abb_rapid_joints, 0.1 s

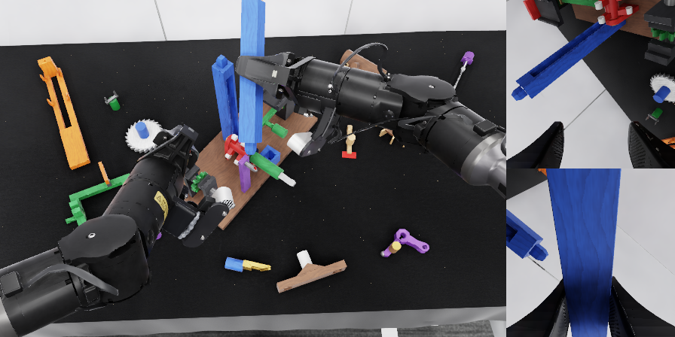R joints 22 90 -67 -80 -37 -60, 372 -7 280, 49 86 -17, -49 43 76, 24. L joints -61 74 -54 63 52 40, 294 104 216, 84 -11 -53, -36 62 -70, 46. Camera 2 -3 704, 47 0 -88, -4 -100 -2
T_ROB_R: MoveAbsJ [21.6,90.2,-67.4,-80.2,-36.8,-59.9], vmax, fine, tool0;
T_ROB_R: g_MoveTo 23.9;
T_ROB_L: MoveAbsJ [-61.4,73.7,-54.2,63.1,51.6,40.1], vmax, fine, tool0;
T_ROB_L: g_MoveTo 46.5;

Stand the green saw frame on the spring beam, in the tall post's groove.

T_ROB_R: g_MoveTo 0.0;
T_ROB_L: MoveAbsJ [-57.1,75.2,-54.8,59.0,51.8,32.3], vmax, fine, tool0;
T_ROB_L: g_MoveTo 46.7;
